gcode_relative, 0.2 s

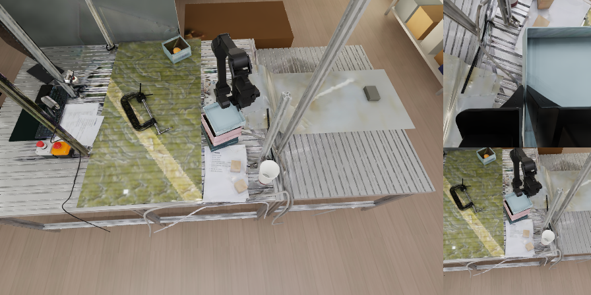R -79 246 263, -7 19 -98, 92 40 1, 2. Camera 2 865 1084, 0 -45 -89, -100 0 0

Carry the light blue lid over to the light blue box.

G91 G1 X4.1 Y3.7 Z1.1 A0.5 B0.2 C-1.8 S1.4
